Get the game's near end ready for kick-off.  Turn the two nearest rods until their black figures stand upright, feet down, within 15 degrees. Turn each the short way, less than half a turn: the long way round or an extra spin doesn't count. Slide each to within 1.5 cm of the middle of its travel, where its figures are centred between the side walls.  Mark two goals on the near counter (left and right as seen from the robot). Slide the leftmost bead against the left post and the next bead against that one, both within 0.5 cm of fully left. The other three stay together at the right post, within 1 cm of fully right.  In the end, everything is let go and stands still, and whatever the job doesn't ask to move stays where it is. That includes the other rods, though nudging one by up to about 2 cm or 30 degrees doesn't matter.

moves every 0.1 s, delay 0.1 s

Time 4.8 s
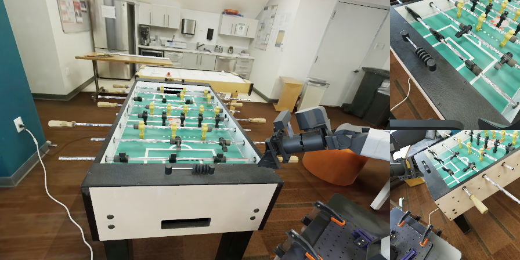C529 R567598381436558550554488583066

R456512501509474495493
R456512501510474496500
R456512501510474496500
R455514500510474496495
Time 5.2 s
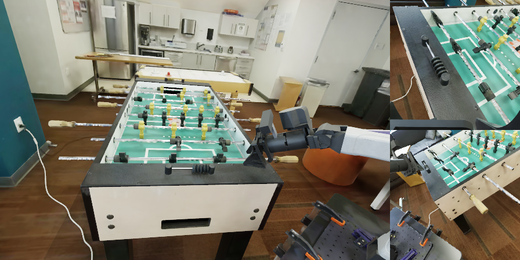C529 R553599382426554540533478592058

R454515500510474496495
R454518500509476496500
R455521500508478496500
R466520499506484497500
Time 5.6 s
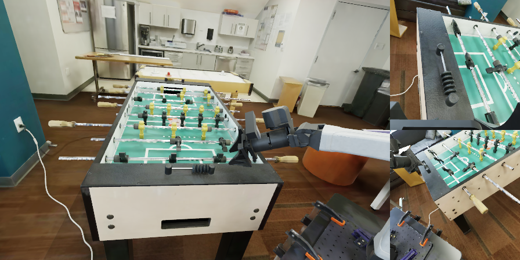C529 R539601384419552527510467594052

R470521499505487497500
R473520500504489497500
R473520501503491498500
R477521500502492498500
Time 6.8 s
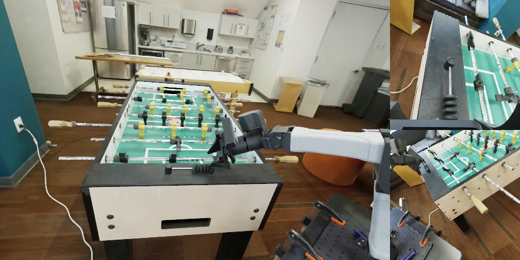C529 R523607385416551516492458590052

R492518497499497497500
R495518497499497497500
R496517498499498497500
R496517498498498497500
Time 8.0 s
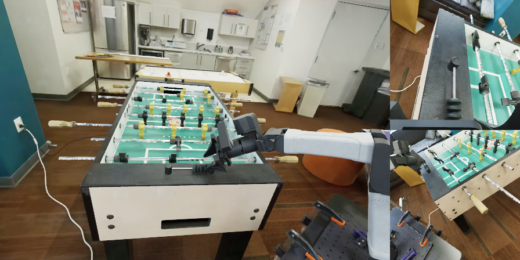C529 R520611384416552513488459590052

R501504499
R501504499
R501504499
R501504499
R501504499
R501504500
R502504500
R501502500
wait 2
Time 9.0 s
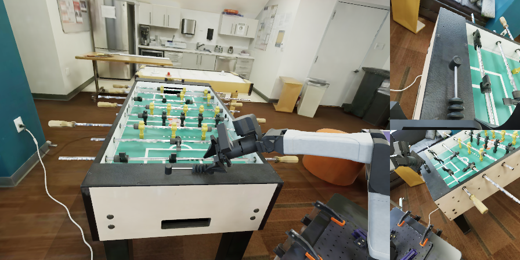C529 R520612384416553513488459590052

hold
R495505502
R490510503
R489512503500501499500
R489509503
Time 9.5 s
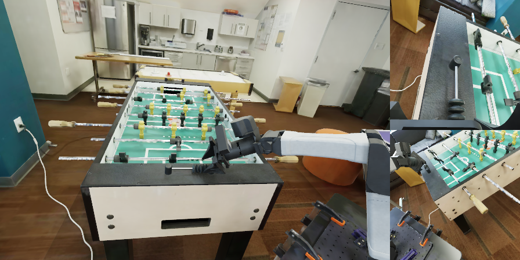C529 R519615384416554512487460591052

R488500505
R488493508502502502500
R488493507502502502500
R489493507502502502500
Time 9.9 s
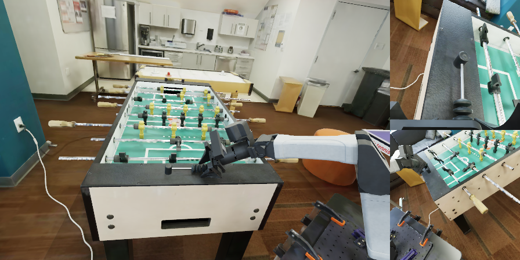C529 R517620384418555511486461591053

R489492506502502502493
R488493506502502502493
R489494506502502502500
R491495502
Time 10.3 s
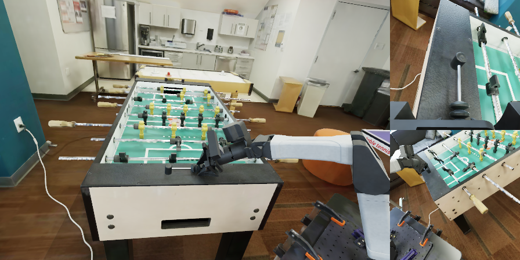C529 R515620386417555512486460590044

R492493503
R493493503
R493493503
R493493503
R493493503
R496493503
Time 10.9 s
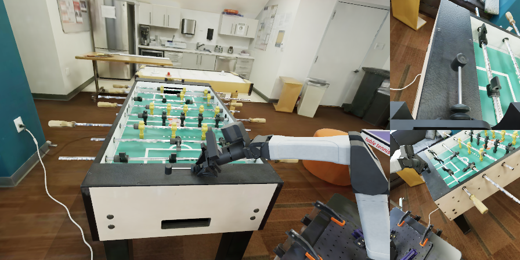C529 R514621385417555512486459590045

R497493503
R498493503
R498493502
R499494502
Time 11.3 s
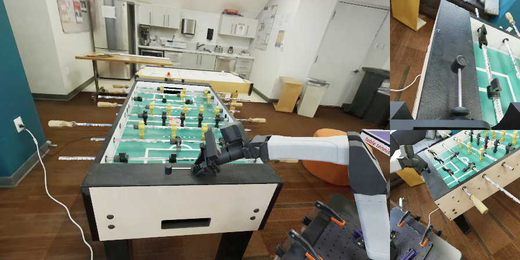C529 R513620385417554512487460590045

R500496502
R501498501
R500498501
R500498501
R500498500
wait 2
R501499500500500500480
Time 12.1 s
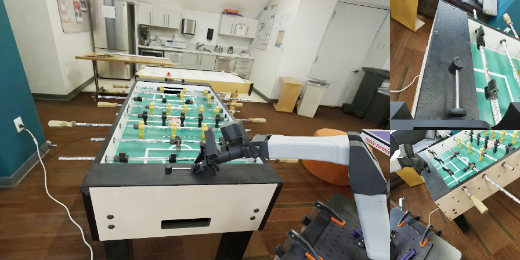C529 R512619386417554513487459590045

R501499500500500500480
R500499500500499500492
hold
hold
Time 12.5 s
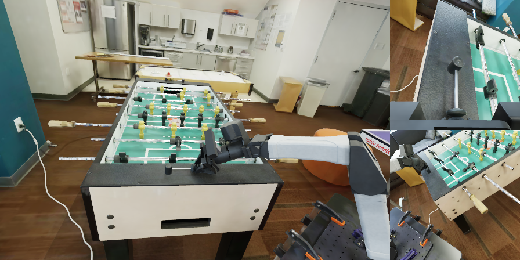C529 R512619386417554514488459590030

hold
R494499498499499501506
R489499497
R478498496
R471498495
R477498497
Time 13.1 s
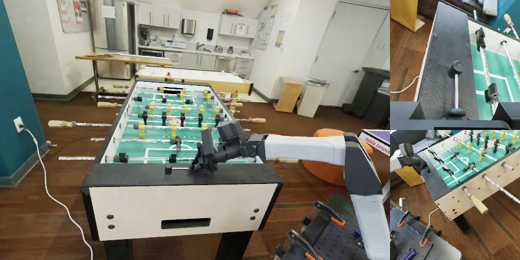C529 R508619386417554513487459590030

R480498497
R481498497
R479498497
R484498497
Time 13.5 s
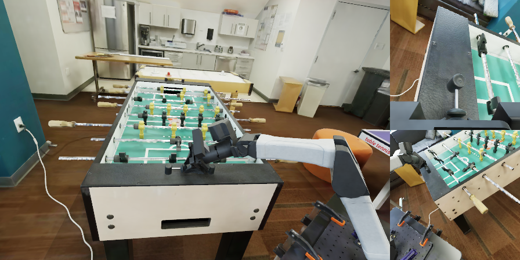C529 R502619385417554512487459591030

R486498498
R488498498
R488498498
R489498498
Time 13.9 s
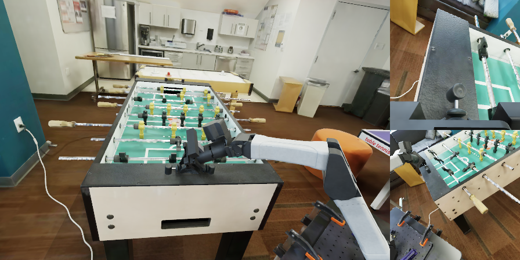C529 R498619384417554512487460591030

R491498498
R492498499
R491498498
R492498498
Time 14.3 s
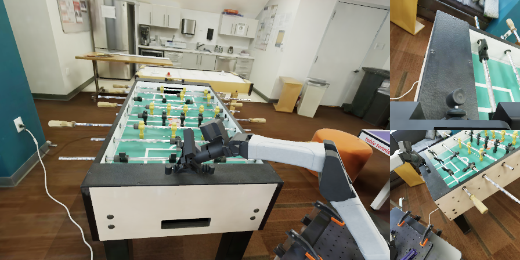C529 R495619384417554512487460591030

R493498499
R493498499
R493498499
R493498499
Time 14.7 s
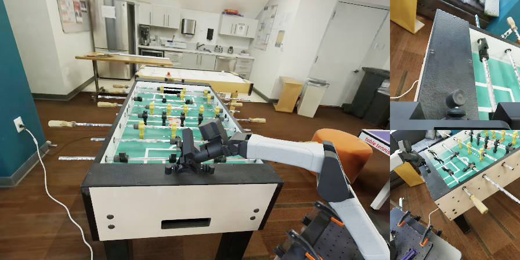C529 R495619384418555513487460591030

R494498499
R493498499
R493498498
R493498498
R494498499501500502522
R494499499501500502522
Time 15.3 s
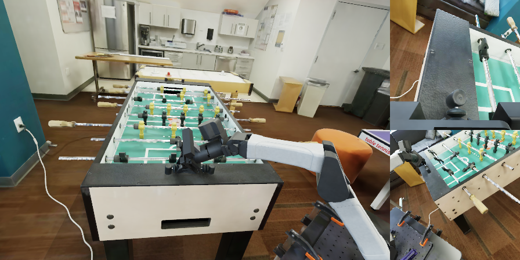C529 R495619384417555513487460591034

R495500498500500501513
R500506499
R502509501
R503508502
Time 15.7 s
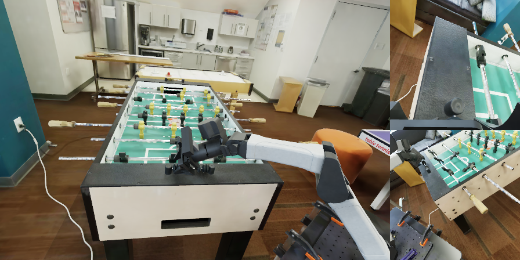C529 R493617383416552513488458590052

R503506502
R503504501
R503495501500500499511
R502487502500500499511
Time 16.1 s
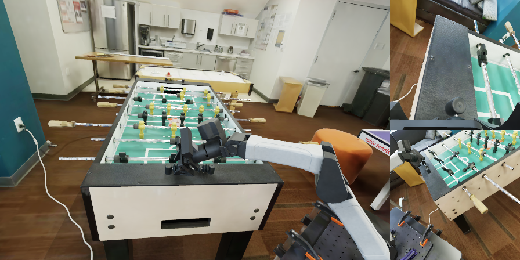C529 R493618383416553512487459590054

R504472503501500500517
R507458505503501502510
R521454507504502502506
R536453508505503501500
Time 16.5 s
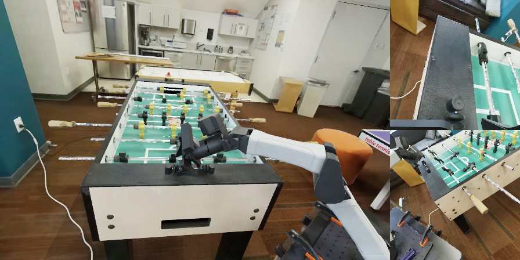C529 R495614382418556511486461591075

R555450509506504500500
R567444510509505501500
R573447512510505501500
R573456513511505500500
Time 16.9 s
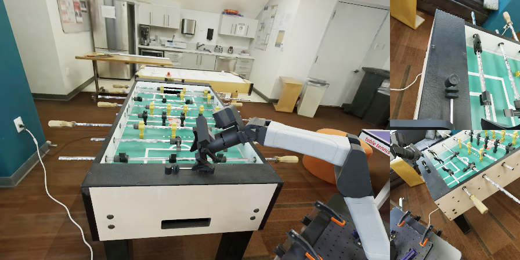C529 R510606384421559516488461591074

R572468518511505498500
R571477522510505496500
R571482527510505494500
R571485529510505493500
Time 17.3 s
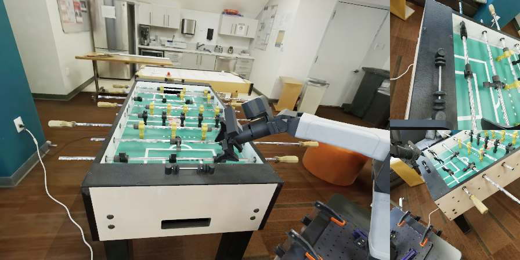C529 R532598390424560525493455589074

R569486531511505493500
R568488531511505493500
R567490531511504493500
R567492531511504493500
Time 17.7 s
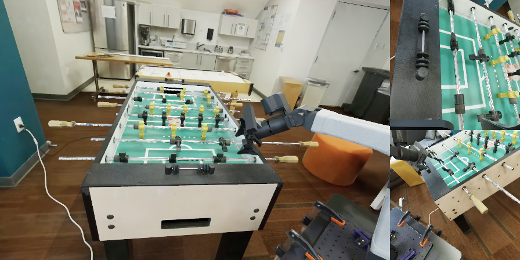C529 R553597402432564535497450586074

R567494529511503493500
R568495527511503492500
R566496525511503493500
R565496524511502493500
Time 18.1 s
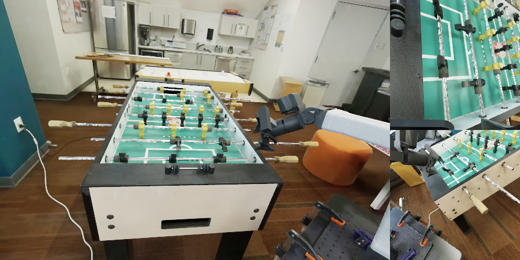C529 R575599415441566546500444583074

R563496524511502494500
R562496524511501494500
R560496524511501494500
R559497524511501493500
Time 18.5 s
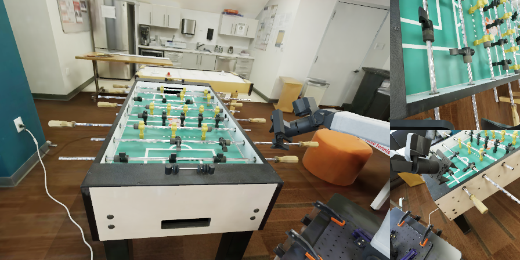C529 R597602426450567555502438578074

R557500525510501493500
R557506526509501492500
R556513528507501492500
R556520529505501492500
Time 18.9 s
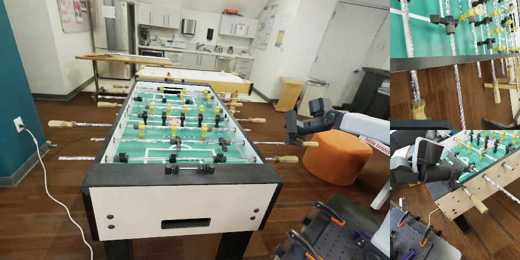C529 R618601437458563566503429570074

R555521530505502492500
R555516532507502492500
R555510532508502492500
R556506533509502492500
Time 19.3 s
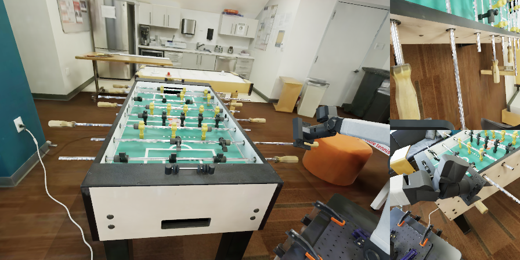C529 R638610447468564570503427568074

R556503535510502492500
R556503535510502491500
R555507534510503491500
R555511533510503491500
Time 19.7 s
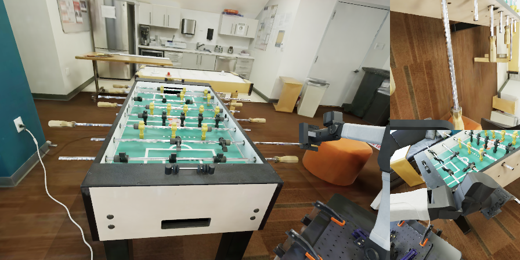C529 R658616459478560577502422562074

R555515531509504491500
R556518531509505490500
R551518531509506490500
R548518530508506490500
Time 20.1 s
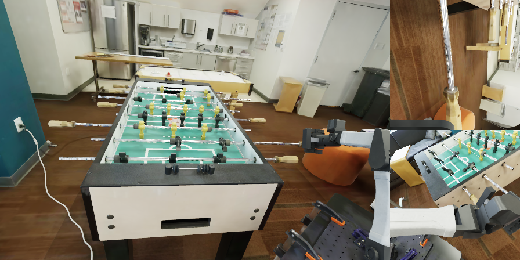C529 R675624470487554583499416555074

R541517528507505491500
R536514527507505492500
R529509525506504493500
R524507524505504493500
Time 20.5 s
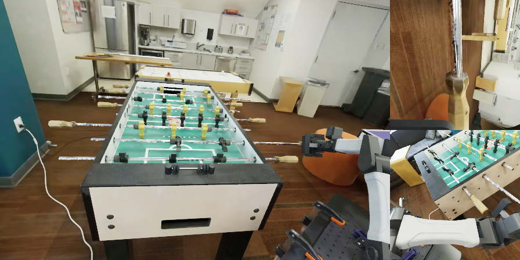C529 R687634480495550586497413550074

R517502521504503494500
R513499518504502495500
R510497513503501496489
R507497509501500497489
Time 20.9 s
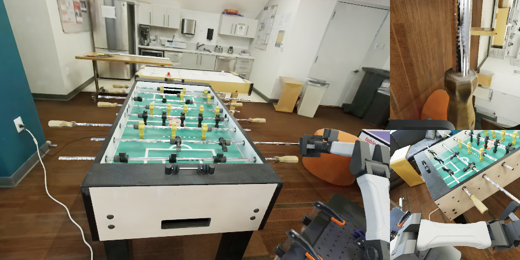C529 R691637487499547588495412547069

R505497505
R504496502
R504496501
R504496501
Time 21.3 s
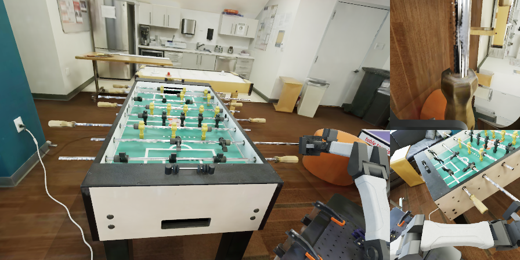C529 R692638488499547588495412547064

R504496501
R504496501
R504497500
R503498500
R503499499
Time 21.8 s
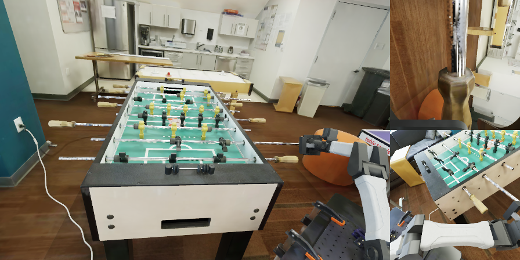C529 R692637488499546589494412546064

R503500499
R503500499
hold
hold
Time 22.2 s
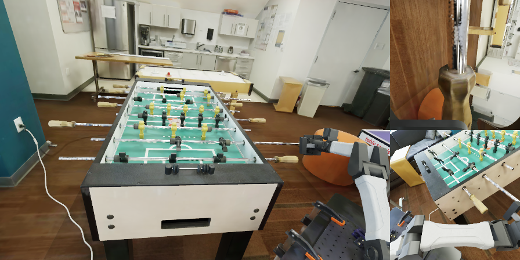C529 R693637488500546589493412546064

hold
hold
hold
R499500500500500500460
R499500500500500500460
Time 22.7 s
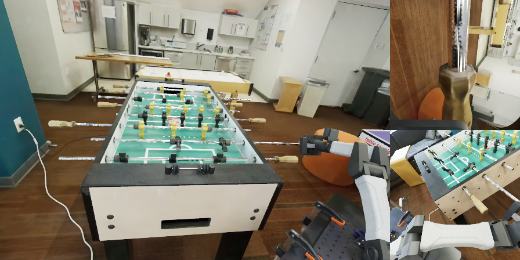C529 R693637488500547589493412546056

R499500500500500500470
R499500501501500500487
R499499501501500500487
R499500501501500500487
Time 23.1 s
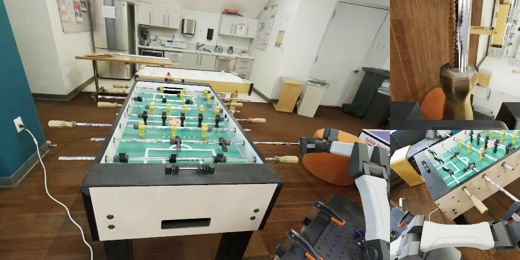C529 R693637488500547588493412547032

R496499500503500501490
R493499500505500501490
R486499499509500502490
R480499497511499503490
R469499495513497504490
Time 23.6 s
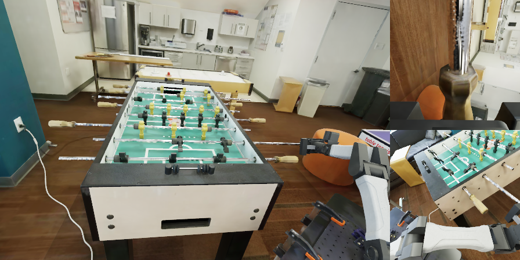C529 R695636489503537593495407537032

R461498493515497504490
R457498493516496504490
R457498492515496504490
R461498493516497504490
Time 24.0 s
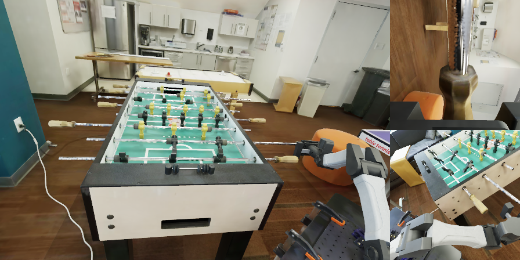C529 R686635488502514599498401514032

R466498493518498504490
R475498494515499503490
R480499495511500503490
R489499496506500502532
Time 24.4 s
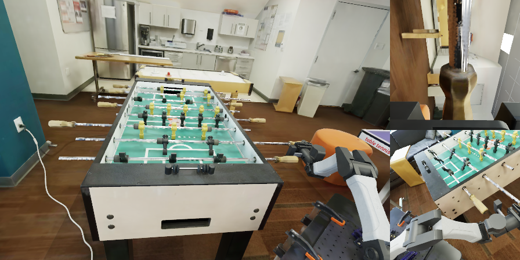C529 R676634487499493600501400493031

R495500497503500501532
R498501498500500501525
R497505499
R497505499
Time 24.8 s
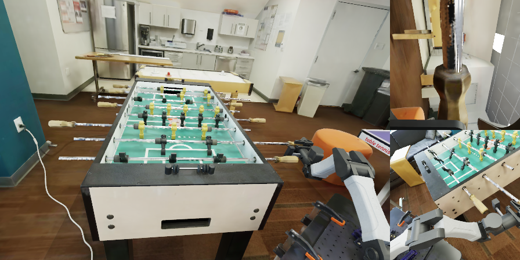C529 R674633487499488599501401488065

R497505499
R498505499
R498505499
R498504499
R498498499495500500511
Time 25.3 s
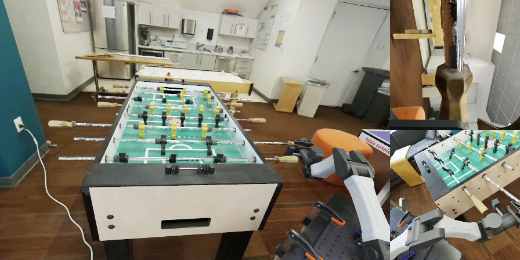C529 R674634486499488599501401488064

R498491499491500499511
R498479499487500498506
R498459499486500496500
R498460499485499495500
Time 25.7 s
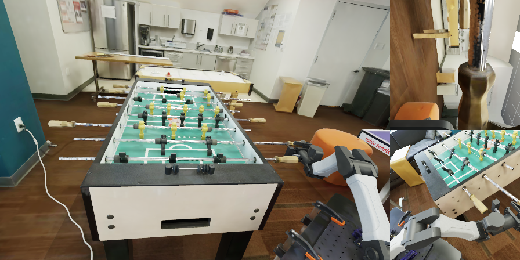C529 R674640485499507600503400507075

R498461499485499493500
R498462501486499492500
R499461504487499492500
R498463507487498493500
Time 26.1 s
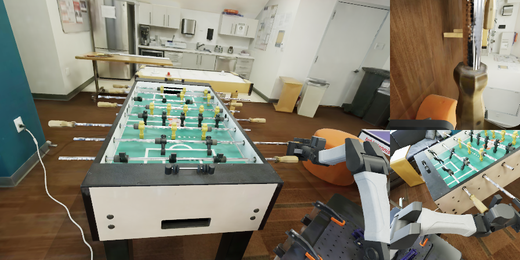C529 R674640482500536593500407536075

R498463507487498493500
R498468508488498493500
R499472510491498493500
R499478513495498494500
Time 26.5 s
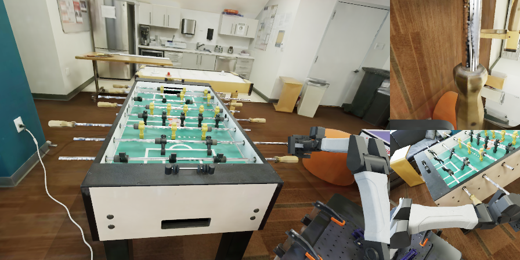C529 R673638481500558581497419558075

R501488511498498495500
R501501507497499496488
R501505506496499496488
R501503507497499496500
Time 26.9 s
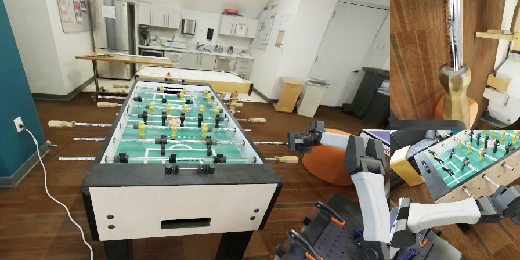C529 R673637482501564577494423564062

R500498508498498497500
R500493508500498497500
R500490509502498497500
R500489508503498497500
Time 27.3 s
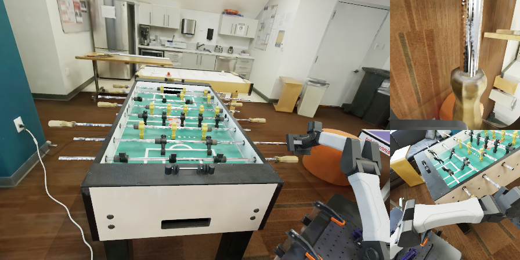C529 R673640482502568574493427568063

R500491507502499498500
R500492506502499498500
R500492506502499498500
R499493505
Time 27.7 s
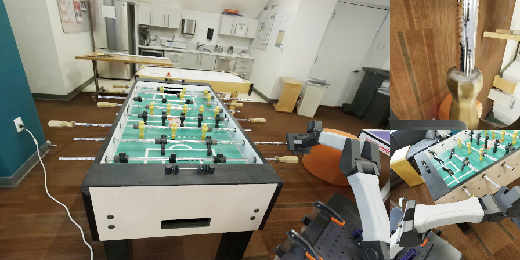C529 R673639483503567574492426567063

R499495503
R500498501
hold
hold
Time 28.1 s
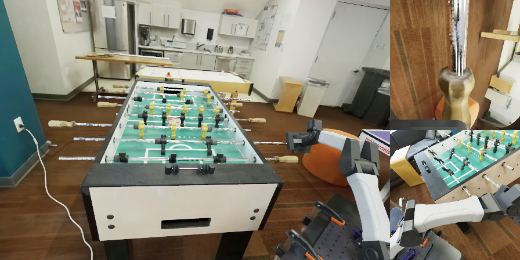C529 R673637484503566575491425566063

hold
R501500500500500500460
R500500500500500500460
R501500500500500500471
